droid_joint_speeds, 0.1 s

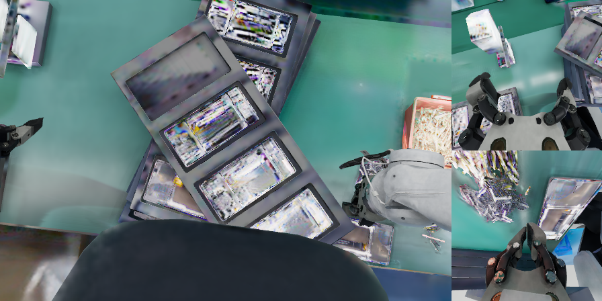R joints 13 -41 -55 -108 146 15 -35, 286 -244 29, -3 9 -100, -100 2 3, 1. L joints 109 -80 -123 -133 53 -30 -62, 356 356 236, 78 -19 -60, -26 -97 -2, 120. Camera 180 -10 1056, 17 2 -99, 11 -99 0

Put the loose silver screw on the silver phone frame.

[0.00, 0.03, -0.02, -0.02, -0.02, 0.01, 0.01, 1.00, 0.00, 0.00, 0.00, 0.00, 0.00, 0.00, 0.00, 0.00]
